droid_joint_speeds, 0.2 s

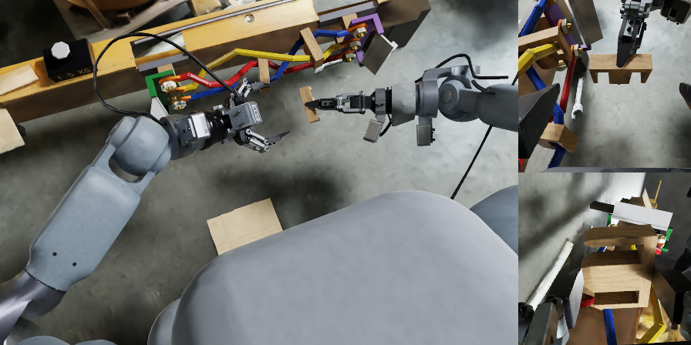R joints -35 17 -51 88 -70 13 49, 349 -187 279, 37 90 -24, -15 31 94, 55. L joints 39 -50 24 -106 -14 12 40, 348 -116 335, 6 -88 -46, -98 4 -22, 94. Camera 101 23 1206, 16 -6 -98, -35 -94 0

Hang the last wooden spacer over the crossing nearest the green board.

[0.03, 0.05, 0.01, -0.02, -0.07, 0.00, 0.04, 0.87, 0.00, 0.00, 0.00, 0.00, 0.00, 0.00, 0.00, 0.07]
